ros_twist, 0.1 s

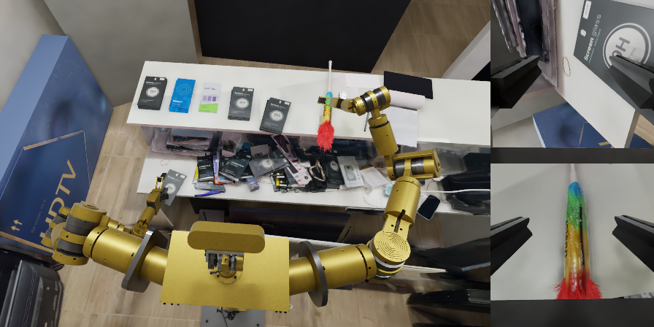R 729 -402 421, 65 -3 -76, -14 -99 -9, 91. L 433 393 71, 84 0 -54, -54 0 -84, 78. Camera -142 -37 1464, 45 1 -89, 7 -100 2

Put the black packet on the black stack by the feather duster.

right_twist: {linear: {x: 0.144, y: -0.032, z: -0.023}, angular: {x: -0.28, y: -0.23, z: -0.06}}
right_gripper: {position: 0.091}
left_twist: {linear: {x: 0.000, y: 0.000, z: 0.000}, angular: {x: 0.00, y: 0.00, z: 0.00}}
left_gripper: {position: 0.078}
